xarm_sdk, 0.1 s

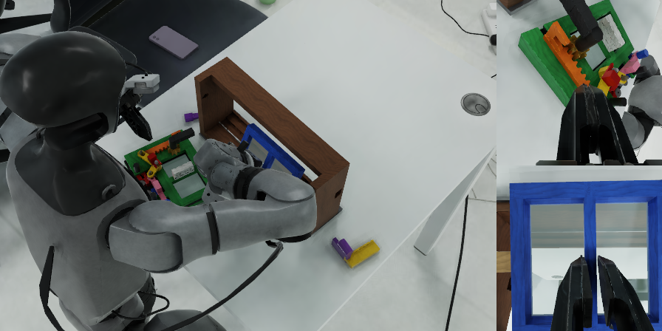R 288 -70 93, 57 -6 -82, 9 100 -1, 10. L 215 169 58, 2 -78 -63, -71 -46 54, 0. Camera -168 -475 1054, 40 38 -84, 69 -72 0
right.set_servo_cartesian([288.2, -70.4, 92.7, -179.2, 34.9, 175.4])
right.set_gripper_position(106)
left.set_servo_cartesian([215.0, 169.0, 58.3, 139.2, -33.9, -31.5])
left.set_gripper_position(0)

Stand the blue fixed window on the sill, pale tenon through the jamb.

right.set_servo_cartesian([295.2, -67.4, 101.3, -180.1, 36.4, 174.8])
right.set_gripper_position(0)
left.set_servo_cartesian([215.1, 169.2, 58.2, 139.2, -33.8, -31.5])
